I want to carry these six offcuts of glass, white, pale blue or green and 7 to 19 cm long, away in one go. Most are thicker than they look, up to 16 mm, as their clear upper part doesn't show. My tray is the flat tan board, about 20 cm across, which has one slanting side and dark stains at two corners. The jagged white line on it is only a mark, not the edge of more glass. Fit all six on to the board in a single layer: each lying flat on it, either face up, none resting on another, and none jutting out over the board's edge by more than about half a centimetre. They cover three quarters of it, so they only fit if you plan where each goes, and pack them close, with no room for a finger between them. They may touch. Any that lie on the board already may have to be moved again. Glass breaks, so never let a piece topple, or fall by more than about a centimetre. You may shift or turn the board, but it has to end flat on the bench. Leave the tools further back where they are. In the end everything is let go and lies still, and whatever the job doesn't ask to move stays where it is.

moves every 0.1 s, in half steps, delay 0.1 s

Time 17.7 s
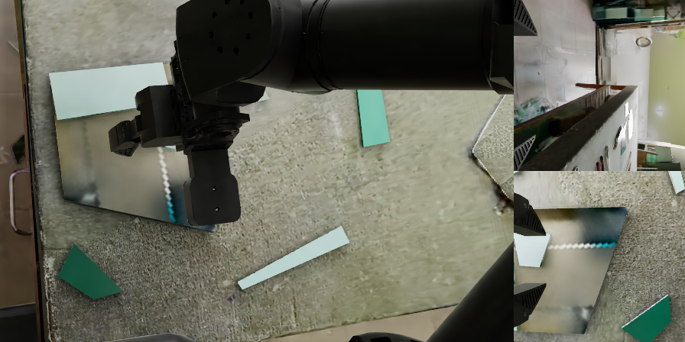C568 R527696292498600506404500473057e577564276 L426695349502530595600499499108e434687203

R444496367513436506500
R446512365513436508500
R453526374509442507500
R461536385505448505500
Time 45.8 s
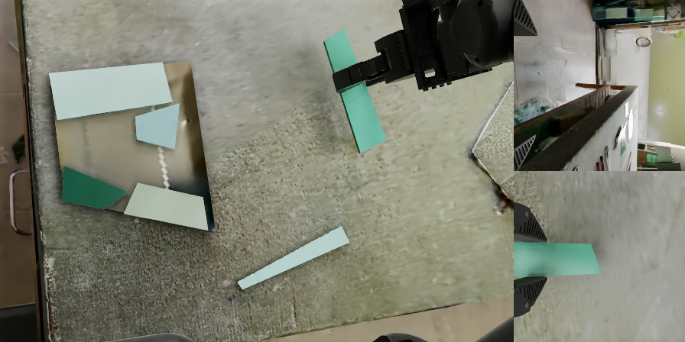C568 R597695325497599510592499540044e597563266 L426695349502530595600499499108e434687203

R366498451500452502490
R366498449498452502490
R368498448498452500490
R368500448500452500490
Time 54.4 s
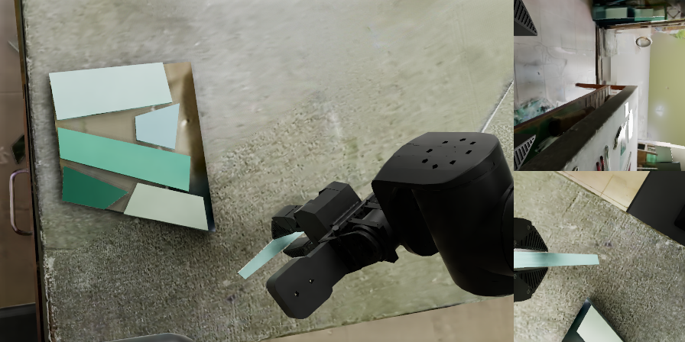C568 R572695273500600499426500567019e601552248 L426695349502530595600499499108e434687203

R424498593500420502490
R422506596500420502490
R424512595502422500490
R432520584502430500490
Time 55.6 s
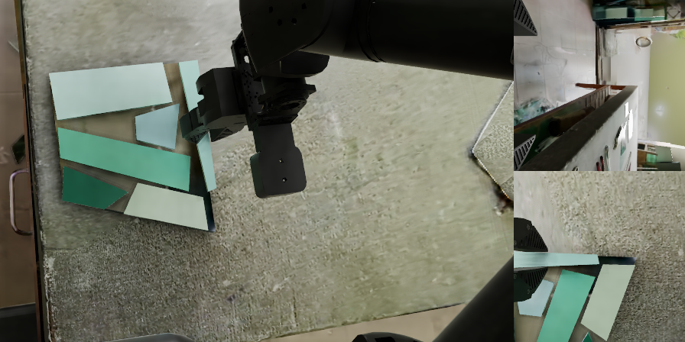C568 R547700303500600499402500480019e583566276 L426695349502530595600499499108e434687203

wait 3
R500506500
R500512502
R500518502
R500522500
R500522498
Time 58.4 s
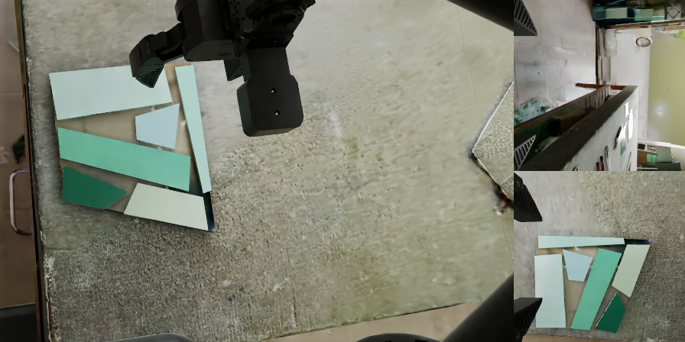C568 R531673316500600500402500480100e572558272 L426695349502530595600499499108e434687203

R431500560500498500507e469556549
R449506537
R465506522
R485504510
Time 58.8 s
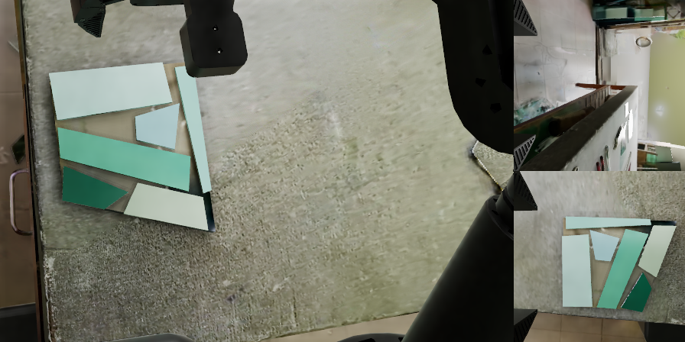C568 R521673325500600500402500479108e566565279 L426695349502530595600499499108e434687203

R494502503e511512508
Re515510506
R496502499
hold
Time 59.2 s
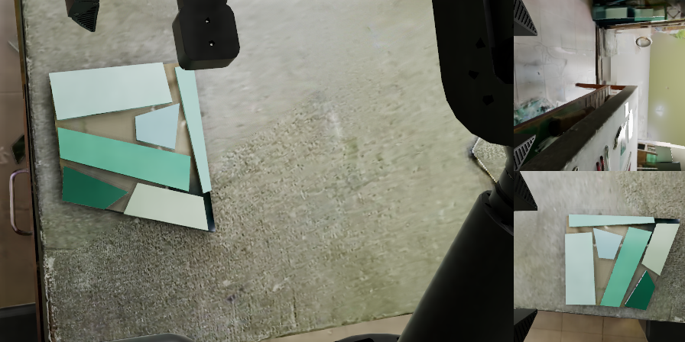C568 R521673325500600500402500479108e566567280 L426695349502530595600499499108e434687203

hold
hold
hold
hold
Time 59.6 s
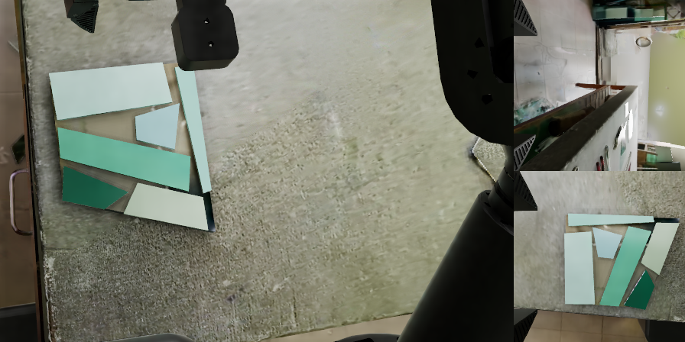C568 R521673325500600500402500479108e566567280 L426695349502530595600499499108e434687203

hold
hold
hold
hold
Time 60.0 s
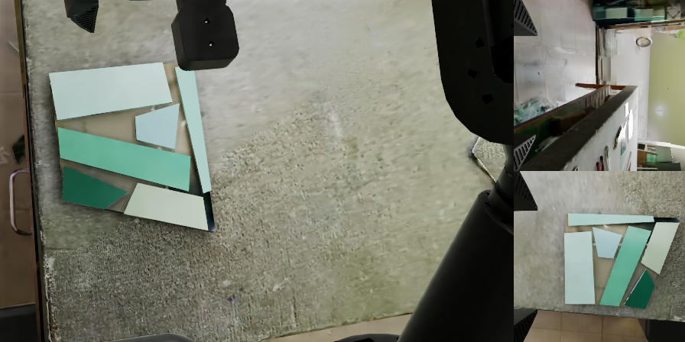C568 R521673325500600500402500479108e566567280 L426695349502530595600499499108e434687203

hold
hold
hold
hold
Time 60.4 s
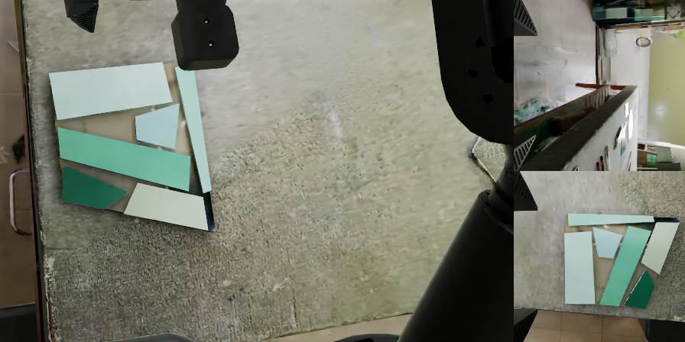C568 R521673325500600500402500479108e566567280 L426695349502530595600499499108e434687203

done
